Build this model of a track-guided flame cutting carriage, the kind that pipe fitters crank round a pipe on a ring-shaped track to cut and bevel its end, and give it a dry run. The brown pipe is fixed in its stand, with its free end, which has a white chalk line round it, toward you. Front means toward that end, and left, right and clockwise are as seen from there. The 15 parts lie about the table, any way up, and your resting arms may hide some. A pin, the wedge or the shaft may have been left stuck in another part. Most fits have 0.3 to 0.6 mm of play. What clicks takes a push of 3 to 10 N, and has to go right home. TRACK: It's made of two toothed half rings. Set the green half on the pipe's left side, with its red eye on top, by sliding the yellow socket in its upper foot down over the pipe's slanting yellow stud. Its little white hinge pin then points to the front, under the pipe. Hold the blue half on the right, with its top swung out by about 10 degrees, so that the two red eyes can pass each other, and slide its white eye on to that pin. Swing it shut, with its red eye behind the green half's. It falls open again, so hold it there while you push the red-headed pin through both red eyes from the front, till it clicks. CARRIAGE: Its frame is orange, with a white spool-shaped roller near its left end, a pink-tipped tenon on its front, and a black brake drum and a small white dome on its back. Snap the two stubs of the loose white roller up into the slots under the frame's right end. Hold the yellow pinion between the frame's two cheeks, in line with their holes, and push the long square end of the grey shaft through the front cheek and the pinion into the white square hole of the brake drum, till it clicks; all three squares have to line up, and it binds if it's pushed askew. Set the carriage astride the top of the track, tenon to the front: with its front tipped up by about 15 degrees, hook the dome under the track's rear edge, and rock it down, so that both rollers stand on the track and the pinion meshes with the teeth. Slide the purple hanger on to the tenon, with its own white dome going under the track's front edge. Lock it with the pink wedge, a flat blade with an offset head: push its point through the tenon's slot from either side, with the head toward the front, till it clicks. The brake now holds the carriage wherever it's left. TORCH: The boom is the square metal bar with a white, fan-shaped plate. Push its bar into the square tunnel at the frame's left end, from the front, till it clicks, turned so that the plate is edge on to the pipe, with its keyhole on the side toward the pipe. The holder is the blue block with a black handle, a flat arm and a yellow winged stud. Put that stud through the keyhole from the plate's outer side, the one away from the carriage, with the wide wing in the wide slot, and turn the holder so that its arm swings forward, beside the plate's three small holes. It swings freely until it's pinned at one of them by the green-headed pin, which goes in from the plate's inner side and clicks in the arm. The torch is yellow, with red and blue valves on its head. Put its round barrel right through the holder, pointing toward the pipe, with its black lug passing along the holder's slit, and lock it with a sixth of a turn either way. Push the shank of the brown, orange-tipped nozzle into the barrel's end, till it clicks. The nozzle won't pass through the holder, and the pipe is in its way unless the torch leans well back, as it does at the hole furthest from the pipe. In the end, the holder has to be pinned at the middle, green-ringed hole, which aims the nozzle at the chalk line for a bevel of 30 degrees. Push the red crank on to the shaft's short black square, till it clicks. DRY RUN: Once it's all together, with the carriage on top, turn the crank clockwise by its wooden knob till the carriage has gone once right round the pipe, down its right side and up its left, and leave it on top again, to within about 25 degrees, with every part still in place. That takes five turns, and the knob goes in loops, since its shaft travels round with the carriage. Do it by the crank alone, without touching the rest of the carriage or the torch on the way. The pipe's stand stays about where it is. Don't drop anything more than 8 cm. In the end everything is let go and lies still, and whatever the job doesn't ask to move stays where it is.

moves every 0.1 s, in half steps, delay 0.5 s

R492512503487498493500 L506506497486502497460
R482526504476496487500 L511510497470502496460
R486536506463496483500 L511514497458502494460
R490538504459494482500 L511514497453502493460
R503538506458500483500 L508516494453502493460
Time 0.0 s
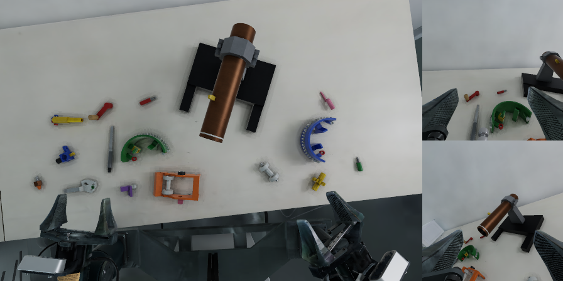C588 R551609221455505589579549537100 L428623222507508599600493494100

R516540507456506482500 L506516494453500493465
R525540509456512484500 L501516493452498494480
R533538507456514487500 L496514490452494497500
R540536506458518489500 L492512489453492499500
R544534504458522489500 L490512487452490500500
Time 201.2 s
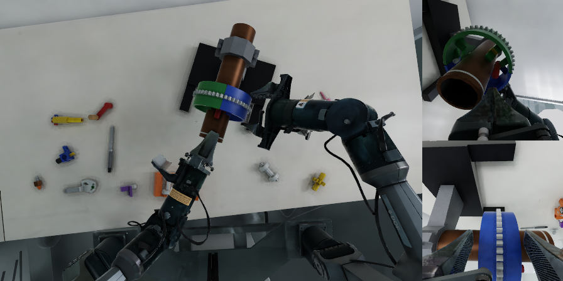C588 R522635270444581518469500405072 L502625255545518587502402520000

L528552455480534534500
L527552453480534534500
L527548451482536533500
L524542453483534531500
L521538456483534531500
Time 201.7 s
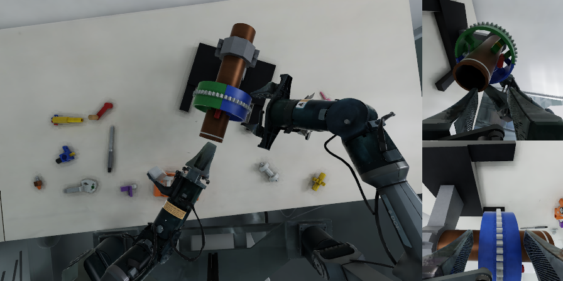C588 R522635270444581518469500405072 L502626248549526583509403524044

L517538455483534531500
L513538456482534530500
L506536455482532533500
L501534456480530531500
L494534458480530534500
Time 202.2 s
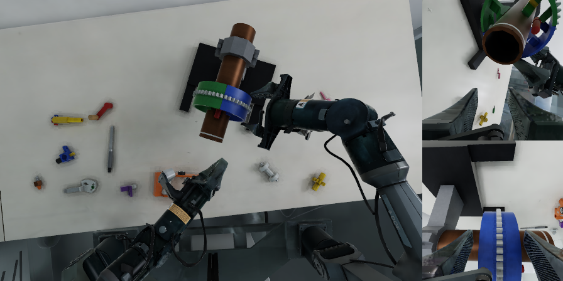C588 R522635270444581518469500405072 L506637237558549565537413533044

L490532459480530534500
L483532463482530535500
L477534463482528535500
L469536469483528540500
L465536473482528541500
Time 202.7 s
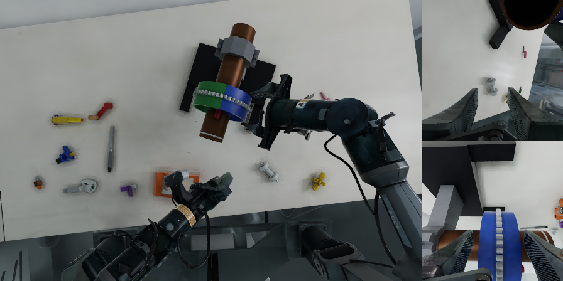C588 R522635270444581518469500405072 L508645226558570542562429532044

L459532479483526542500
L455528480484526544500
L449526486487524544500
L446526491487524544500
L460520497491516531500
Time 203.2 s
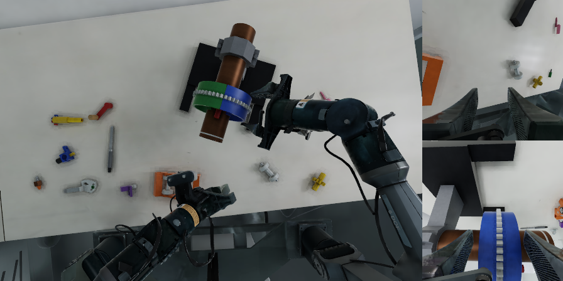C588 R522635270444581518469500405072 L504649218547586521582449525044

L463516500494516528500
L465516504496516527500
L465516504496516527500
L472514506496510521500
L475512506497510517500
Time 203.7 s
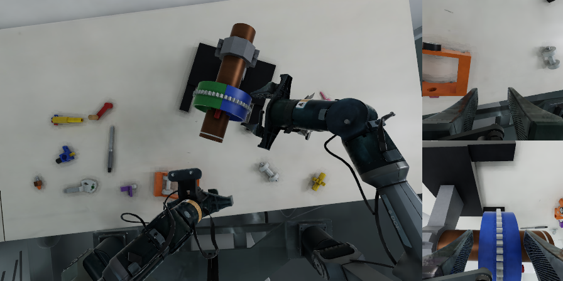C588 R522635270444581518469500405072 L496653214524597506596475513044

L476512507499510516500
L477514508499512518500
L477516508500514520500
L477514508500514517500
L483512506499508513500
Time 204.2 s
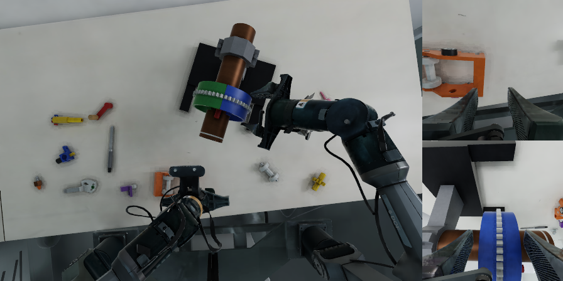C588 R522635270444581518469500405072 L491655215511599502599489503044

L487508504500504508500
L492506503499500507500
L492504503
L492504503
L493506501
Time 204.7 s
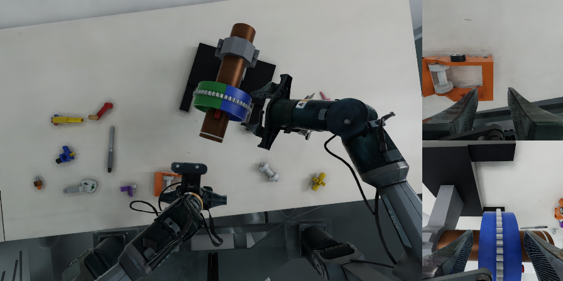C588 R522635270444581518469500405072 L488656216502600501600498494044

L496504501
L496502501
hold
hold
hold
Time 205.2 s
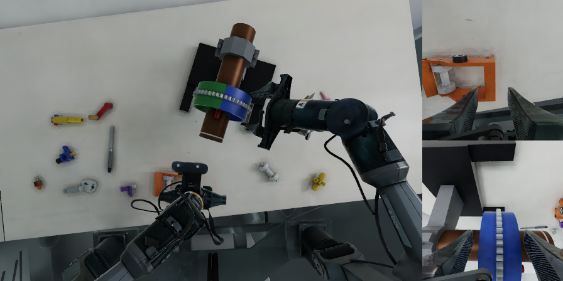C588 R522635270444581518469500405072 L487657216500600501600500493044

L500514503501500501500
L500524506
L500522506
L500524503
L499526501
L497524500
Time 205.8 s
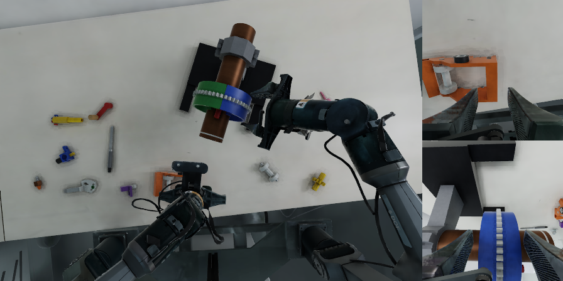C588 R522635270444581518469500405072 L486657216499600501600501492044

L497522500
L496522499
L496522499
L496518499
L499514499
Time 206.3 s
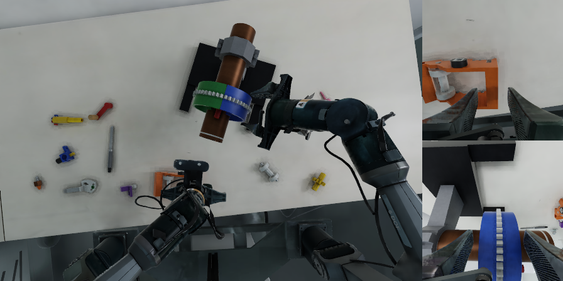C588 R522635270444581518469500405072 L486661217498600501600503492044

L499512499
L497514497
L497514497
L497512497
L497510497
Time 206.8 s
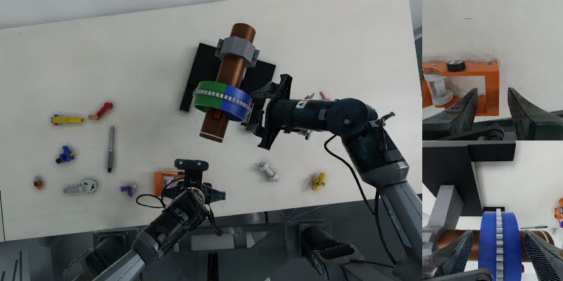C588 R522635270444581518469500405072 L486664217497600501600503492044

L497508497
L497506497
L497504497501500499460
L499502499501500499460
L500502500500500500471
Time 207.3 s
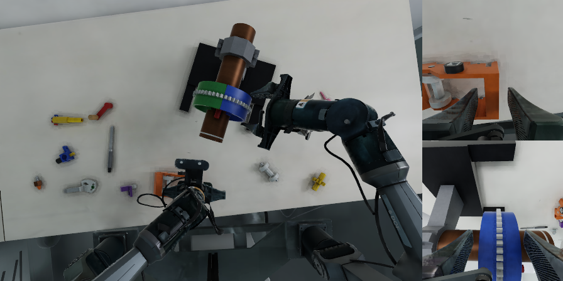C588 R522635270444581518469500405072 L486665217497600501600503492044

L500500500500500500483
L500500500500500500483
L500498500500500500483
hold
hold
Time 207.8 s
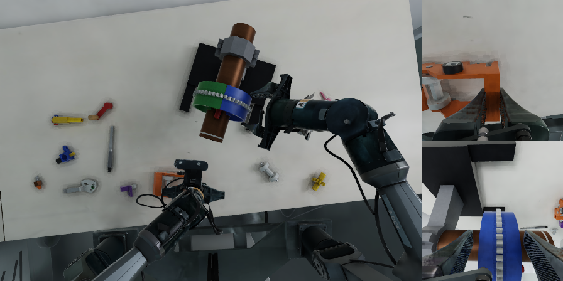C588 R522635270444581518469500405072 L486666217498600501600502492018

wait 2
R508488497 L500484500
R518474493 L500468500
R525466489 L499454501501498499490
R530464484501498499500 L501444504
R535480470506486489467 L493440521506482492490
R541494456511472480467 L484440535510468487490
R540508446514462475482 L476442544513458482490
R538518439513458473500 L469444542513454482490
R535524439511458472500 L465448541511454480490
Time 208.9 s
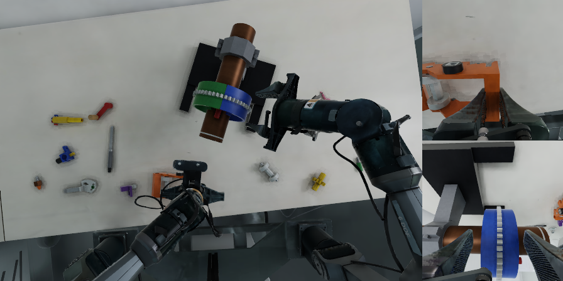C588 R525631269444580519469501405072 L485663216498600501600503493018

R531524441511458472500 L466450540511454480490
R527526442510456473500 L465450538513456479490
R523528441507454473500 L466448537513456479490
R518530442507452473500 L463448534513454479490
R517530443507452473500 L465448532513454479490
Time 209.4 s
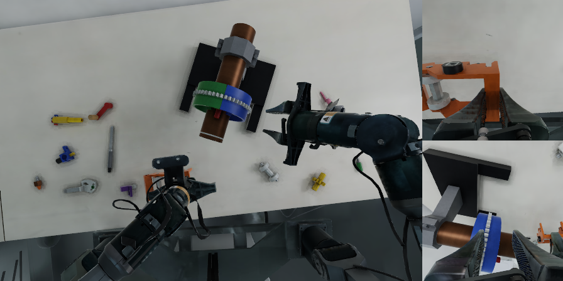C588 R533629261451586517489513401040 L481653223505600507599494516018

R517530446506452475500 L462450530513454476490
R517530449506452475500 L459450530514454477490
R516532451504452476500 L459450527514456477490
R517532452503452475500 L460450525513456476490
R516532456503450475500 L458450523514456475490
